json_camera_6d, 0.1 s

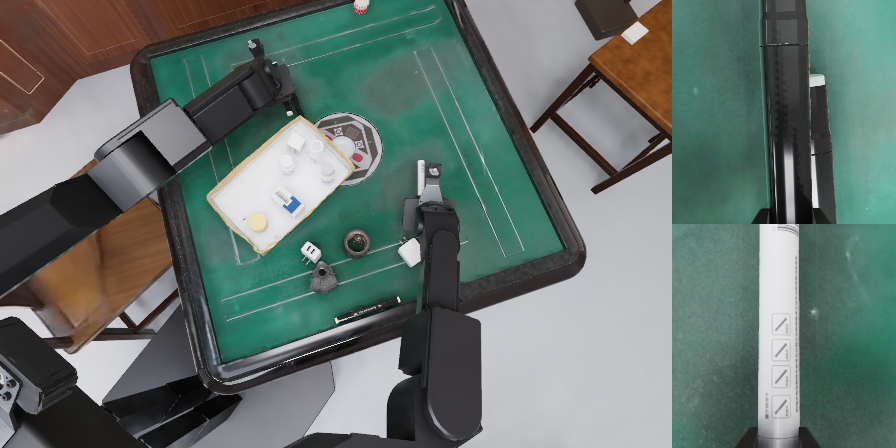R 192 -42 911, 4 -27 96, 100 5 -2, 14. L -128 -310 986, 21 -7 98, 92 -32 -22, 15. Camera 926, -1 -26 -97
{"right": {"position": [0.192, -0.042, 0.911], "rotation": [0.044, -0.961, -0.272, 0.998, 0.053, -0.025], "gripper": 0.014}, "left": {"position": [-0.128, -0.310, 0.986], "rotation": [-0.326, -0.945, 0.002, 0.922, -0.318, -0.220], "gripper": 0.015}}

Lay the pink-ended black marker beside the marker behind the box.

{"right": {"position": [0.192, -0.042, 0.911], "rotation": [0.044, -0.961, -0.273, 0.998, 0.052, -0.024], "gripper": 0.008}, "left": {"position": [-0.131, -0.309, 0.989], "rotation": [-0.331, -0.943, 0.008, 0.921, -0.325, -0.214], "gripper": 0.010}}
